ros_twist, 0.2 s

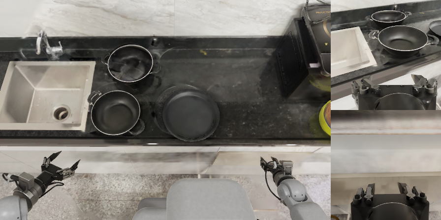R 370 -443 261, 65 -1 -76, 0 -100 1, 51. L 298 441 535, 76 -31 -58, -37 -93 1, 88. Camera 25 33 1555, 43 2 -90, 1 -100 -2

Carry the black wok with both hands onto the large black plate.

right_twist: {linear: {x: -0.109, y: 0.028, z: 0.230}, angular: {x: 0.06, y: -0.02, z: 0.02}}
right_gripper: {position: 0.050}
left_twist: {linear: {x: -0.002, y: 0.000, z: -0.002}, angular: {x: 0.00, y: 0.01, z: 0.00}}
left_gripper: {position: 0.088}
